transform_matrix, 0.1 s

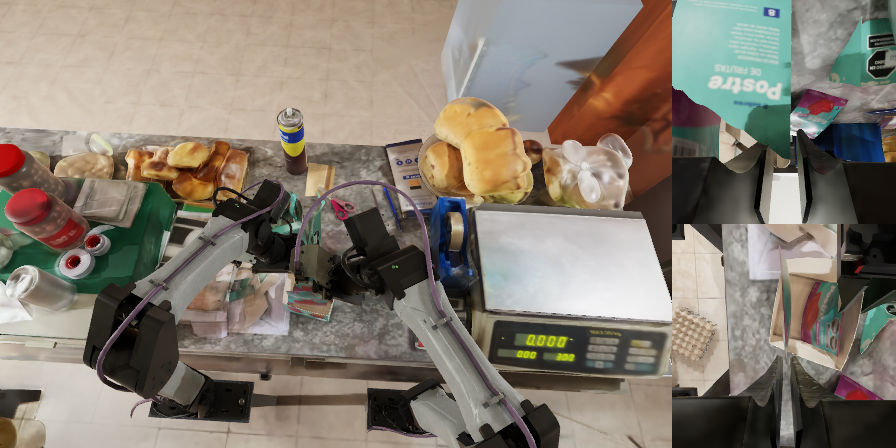R 201 -31 175, 0 67 -74, 100 -1 -1, 6. L 273 24 108, -3 -33 -94, 100 -7 -1, 17. Camera 7 -45 894, 43 1 -90, 5 -100 1
right matrix: 0.012 1.000 -0.003 0.201 0.744 -0.007 0.668 -0.031 0.668 -0.010 -0.744 0.175; gripper: 0.006
left matrix: 0.069 0.997 -0.030 0.273 0.940 -0.075 -0.333 0.024 -0.334 -0.005 -0.943 0.108; gripper: 0.017

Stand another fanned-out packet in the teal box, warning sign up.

right matrix: 0.172 0.977 0.128 0.207 0.764 -0.214 0.608 -0.029 0.622 -0.007 -0.783 0.143; gripper: 0.000
left matrix: 0.067 0.997 -0.029 0.273 0.940 -0.073 -0.332 0.024 -0.333 -0.005 -0.943 0.108
